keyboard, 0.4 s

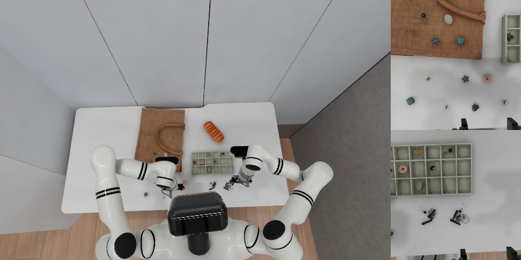R 209 1122 154, 1 99 -11, 100 0 4, 59. L -99 1134 128, 0 100 -1, 100 0 3, 59. Camera 1303, 0 94 35, 100 0 0

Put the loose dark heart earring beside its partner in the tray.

L> d3 f47 s14 i1 e10 x32
